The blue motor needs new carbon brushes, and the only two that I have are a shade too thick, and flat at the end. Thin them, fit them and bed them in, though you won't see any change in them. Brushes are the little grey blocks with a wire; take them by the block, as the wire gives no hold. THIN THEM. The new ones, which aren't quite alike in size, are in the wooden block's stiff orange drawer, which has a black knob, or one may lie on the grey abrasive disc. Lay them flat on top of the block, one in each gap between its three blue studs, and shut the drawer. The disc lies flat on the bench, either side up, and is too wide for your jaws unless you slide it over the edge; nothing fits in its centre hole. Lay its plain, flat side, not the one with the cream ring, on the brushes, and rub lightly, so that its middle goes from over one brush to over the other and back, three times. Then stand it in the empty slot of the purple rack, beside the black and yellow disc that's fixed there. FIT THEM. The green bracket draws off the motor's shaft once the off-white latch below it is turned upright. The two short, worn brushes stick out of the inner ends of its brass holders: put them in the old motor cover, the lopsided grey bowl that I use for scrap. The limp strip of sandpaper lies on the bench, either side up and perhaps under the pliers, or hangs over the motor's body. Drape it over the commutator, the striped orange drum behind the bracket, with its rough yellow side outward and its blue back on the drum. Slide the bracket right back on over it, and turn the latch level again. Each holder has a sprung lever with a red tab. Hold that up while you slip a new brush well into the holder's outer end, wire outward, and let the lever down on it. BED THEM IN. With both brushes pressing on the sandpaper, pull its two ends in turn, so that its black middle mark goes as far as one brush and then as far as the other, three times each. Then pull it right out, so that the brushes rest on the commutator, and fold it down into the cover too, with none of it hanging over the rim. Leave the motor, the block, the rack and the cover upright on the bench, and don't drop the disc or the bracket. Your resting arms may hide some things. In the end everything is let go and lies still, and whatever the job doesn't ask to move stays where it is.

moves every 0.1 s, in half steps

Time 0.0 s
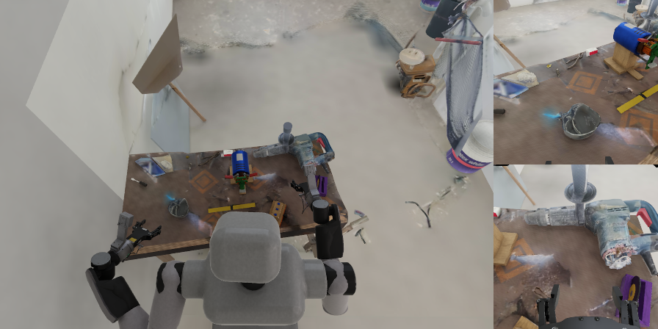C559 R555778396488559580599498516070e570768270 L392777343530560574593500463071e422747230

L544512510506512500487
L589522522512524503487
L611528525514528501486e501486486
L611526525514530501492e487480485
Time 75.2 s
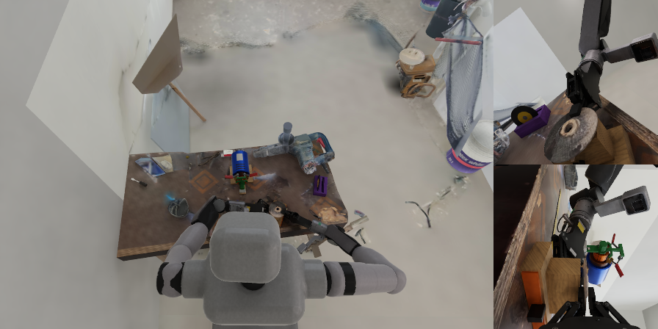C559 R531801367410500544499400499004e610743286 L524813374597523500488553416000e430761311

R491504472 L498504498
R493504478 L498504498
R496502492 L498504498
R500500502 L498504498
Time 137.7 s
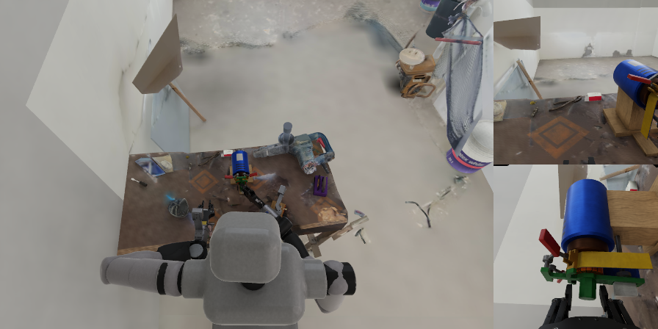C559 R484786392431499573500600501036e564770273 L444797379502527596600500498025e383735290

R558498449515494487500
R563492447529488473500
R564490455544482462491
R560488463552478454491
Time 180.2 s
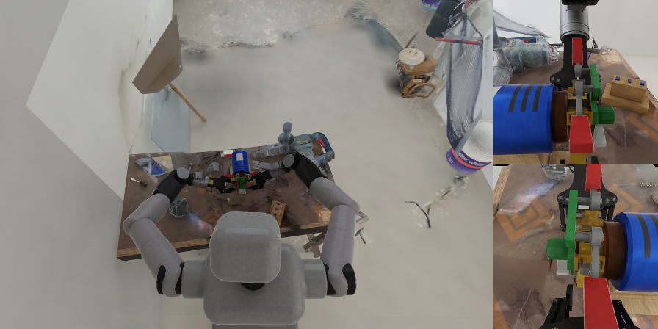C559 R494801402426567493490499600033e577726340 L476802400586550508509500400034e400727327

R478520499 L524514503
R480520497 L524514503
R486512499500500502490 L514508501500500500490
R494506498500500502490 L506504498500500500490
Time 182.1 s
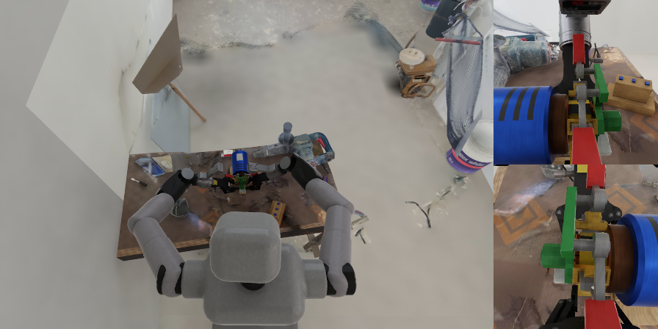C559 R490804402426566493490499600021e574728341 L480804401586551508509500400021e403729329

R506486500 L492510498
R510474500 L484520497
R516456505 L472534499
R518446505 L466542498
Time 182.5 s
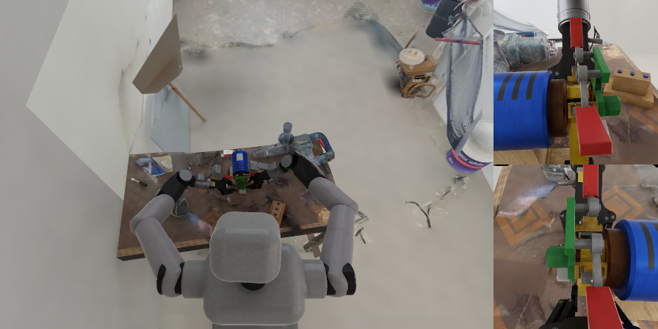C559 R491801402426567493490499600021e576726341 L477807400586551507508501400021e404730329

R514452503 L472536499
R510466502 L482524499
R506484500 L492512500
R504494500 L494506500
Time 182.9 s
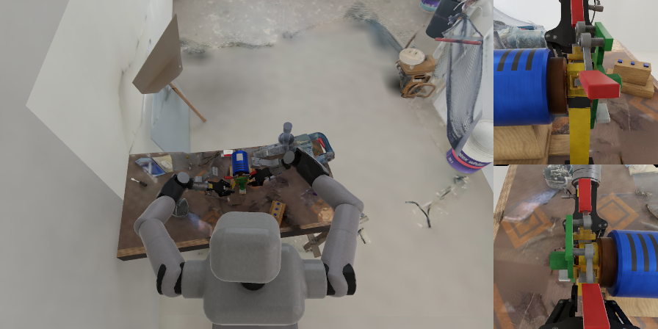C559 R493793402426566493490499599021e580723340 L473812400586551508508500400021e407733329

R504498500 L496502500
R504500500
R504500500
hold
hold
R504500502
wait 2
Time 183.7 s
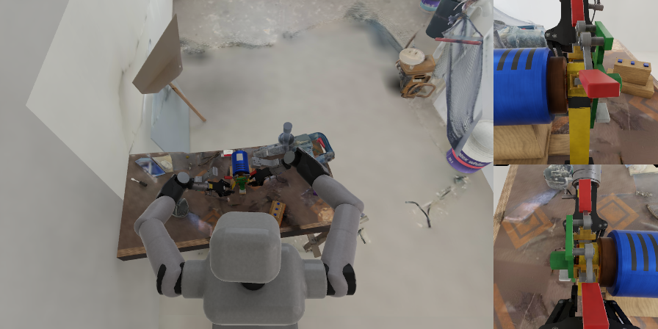C559 R493793402425566493490499599021e580723340 L473812400586551507508500400021e406733329

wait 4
R508512500 L502484500
R514526501 L506468500
R520548501 L512444503
R522560499 L518428503
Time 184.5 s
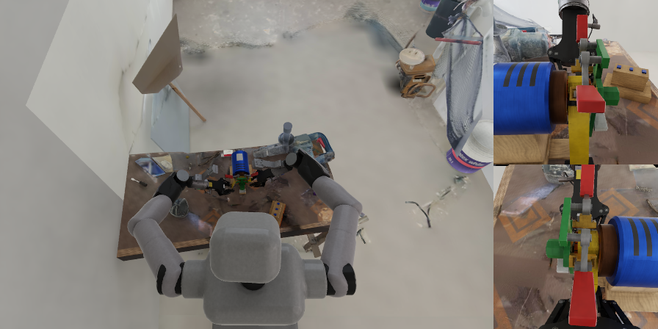C559 R495797403425566494490498599021e579725340 L473808400585552507509499400021e403730328

R528566499 L518424503
R530568499 L516428503
R524554497 L514448503
R516538495 L514464503
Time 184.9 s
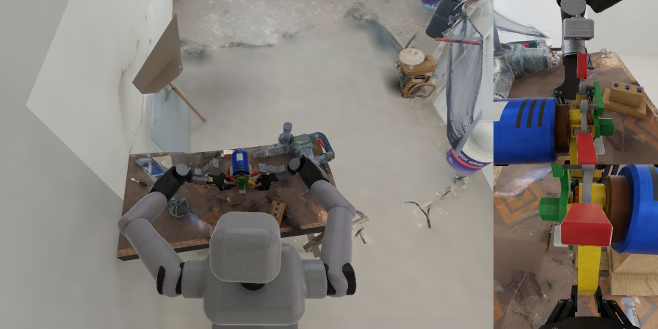C559 R501809404425566494490498600021e575730340 L476795400585551507509500400021e397724327

R508520496 L508482500
R504512496 L504490502e500508496
R494492496 L498510502e506516496
R486476493 L496524500
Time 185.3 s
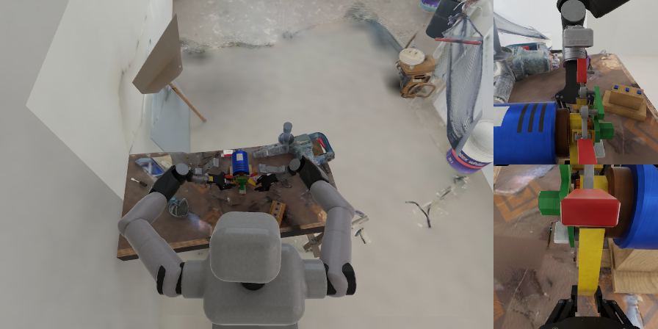C559 R501809403425566493491499600021e575730340 L476795400586551508508500400021e397725326

R476452495 L494548500
R468438497 L494562500
R468434497 L492570498
R472436499 L490568498
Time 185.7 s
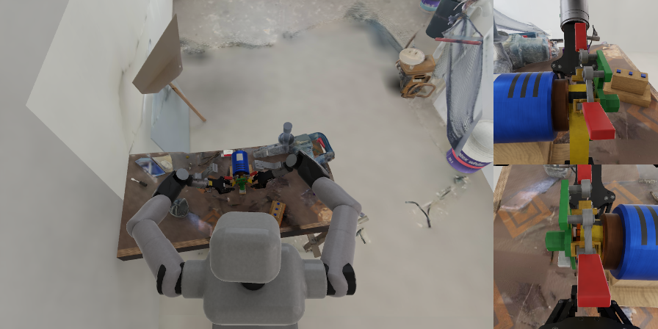C559 R496799402426567493490500600021e579725340 L474807400586551508508501400021e402730327

R480454499 L494552498
R484470499 L496538498
R492486498 L500516500
R496494500 L502508500
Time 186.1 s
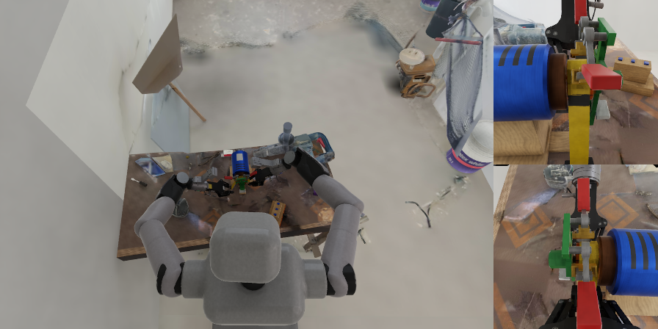C559 R494793402426566493490499599021e580723340 L472813400586551508509500400021e407734328

R506512500 L508482500
R512524501 L512464499
R518546499 L516440503
R522560501 L520424503
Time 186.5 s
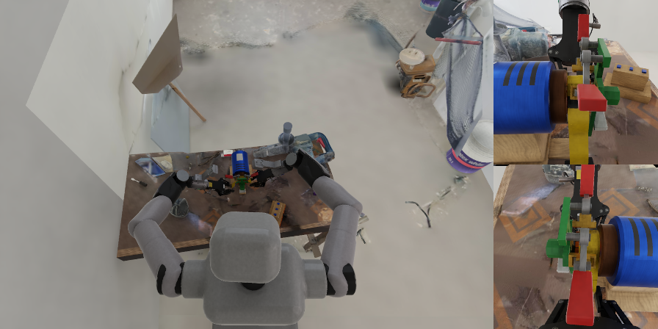C559 R495797403425566493490498599021e579725340 L473808400585552507509499400021e403731327

R528568499 L520424503
R532568499 L516430503e475482487
R524554497 L514446503e484492489
R516538497 L514460503
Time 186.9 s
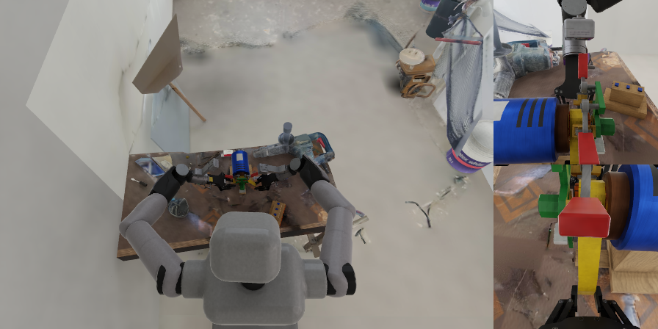C559 R501809404425566494490498600021e575730340 L476795400585552507509500400021e397726325

R506520496 L510482500
R502510496 L506492502
R492490496 L500508502
R484474493 L496524502
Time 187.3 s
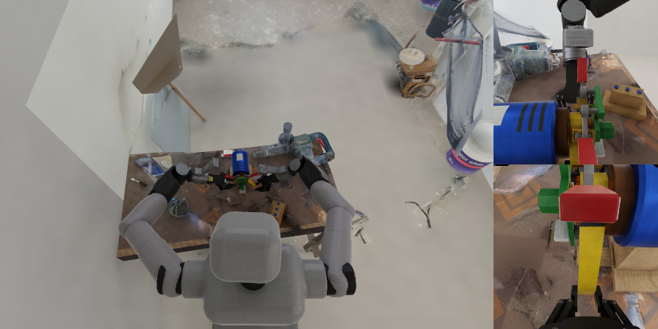C559 R501810403426566493491500600021e575730340 L476795400586551508509500400021e397727325

R474450495 L494546500
R466434496 L494560498
R466432498 L492568498
R470436499 L490570498
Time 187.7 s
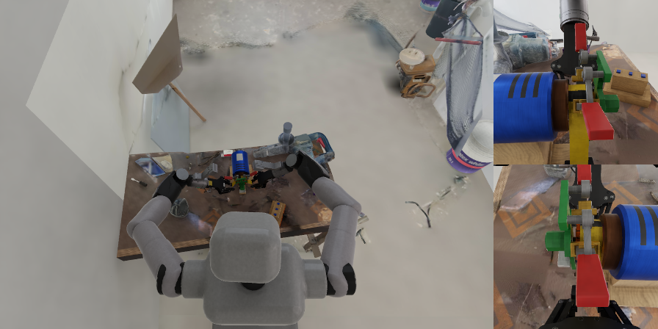C559 R497800403426567493490500600021e579726340 L474805400586551508509501400021e402731326

R480454497 L494554498
R484468499 L498536498
R492484500 L502516500
R494492498 L502506500
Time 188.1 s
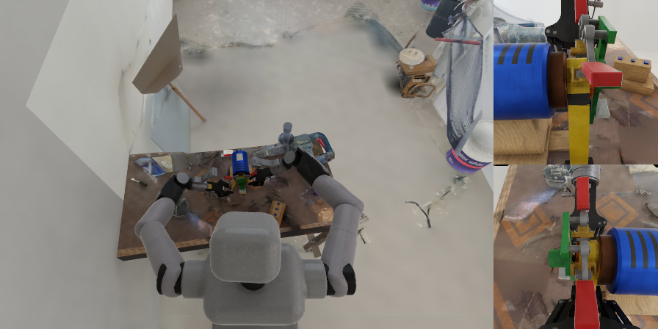C559 R494794403426567493490499599021e580723340 L472813400585551508509500400021e407735328

R504510500 L508482500
R510524500 L512464501
R516546501 L518438503
R522560499 L522422505
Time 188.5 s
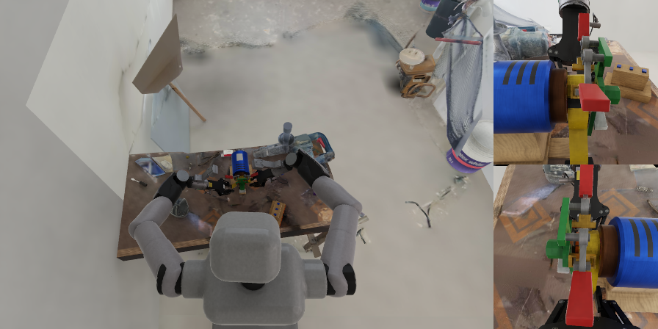C559 R495797403425566493490498599021e579725340 L473808400585552507509499400021e403732326

R530568499 L520422503
R534570500 L516428503e475484487
R526556499 L514446503e484492489
R516540497 L516460503
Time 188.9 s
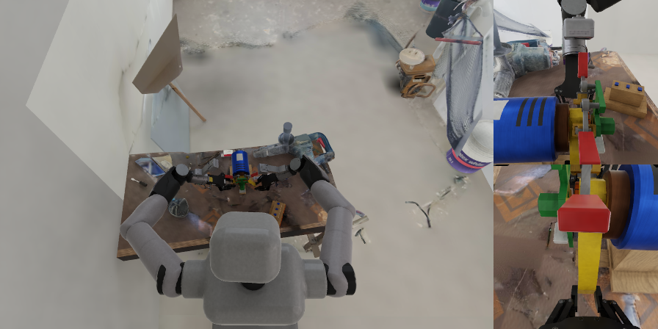C559 R501809404425566494490498600021e575730340 L476796400585552508509500400021e397728324

R506520496 L510480500
R502510496 L506490502
R500504496 L504494502
R500504496 L504494502
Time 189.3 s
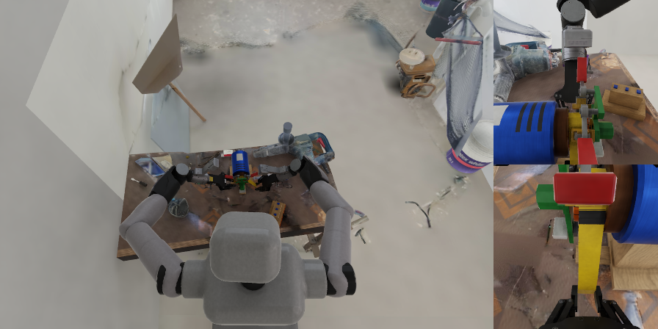C559 R502811404425566494491499600021e573731340 L476794400585552507509500400021e397727324

R500504496 L506494502
R500504496 L506494502
R500504496 L504494500
R500504496 L504494500
R500504496 L504496502
R500502496 L504496502
L504496500
L504496500
L506496500
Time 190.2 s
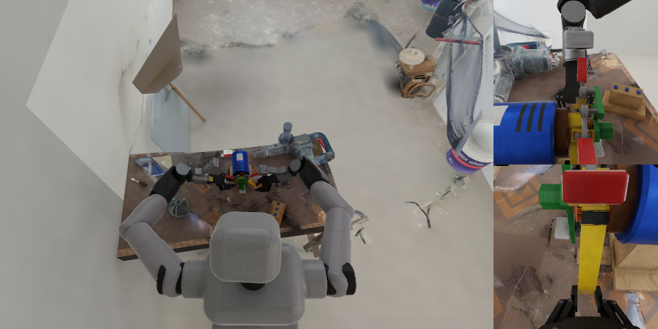C559 R502811403425566493490499599021e574731339 L476794400585552507509500400021e397727324

L504496502
L504496502
L504496500
L504496500
R500502500500500500514 L504496500
R500500500500500500513 L504496500
R500500502500500500508 L504496500
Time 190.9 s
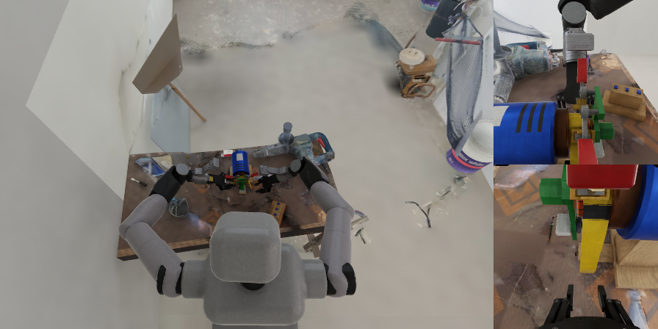C559 R503812403426567493490499600032e574731339 L476794400585551507509500400021e397727324

R496494504 L504496500
R494494502 L504496500
R492494500 L502498500
R492494502
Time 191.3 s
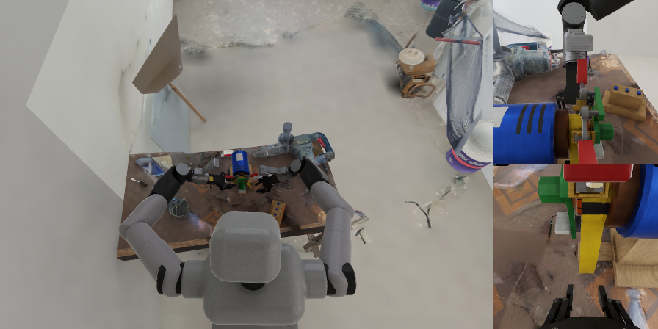C559 R503812403426567493490499600032e575730339 L477794400586551507509500400021e397728324

R514476503 L496518500
R534458506 L490540500
R540458504510512502490 L484554499
R532466497520524505490 L480556497
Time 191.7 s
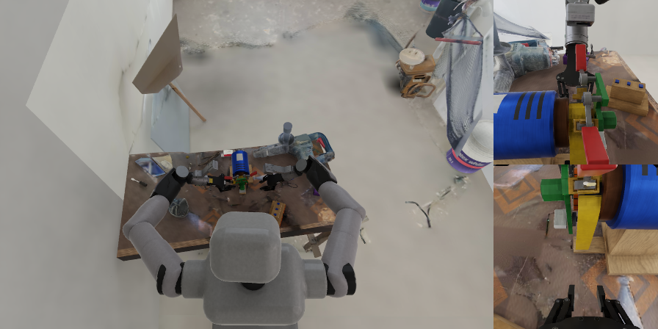C559 R509807404426567502497494600026e585728335 L475800400586550508508501400021e399730325

R498476466519542513481 L470552497497500512490
R462480452519558521484 L464548494497500520490
R437470433513560527487 L456534496497500526490
R429460431507560528492 L448526496497500532490
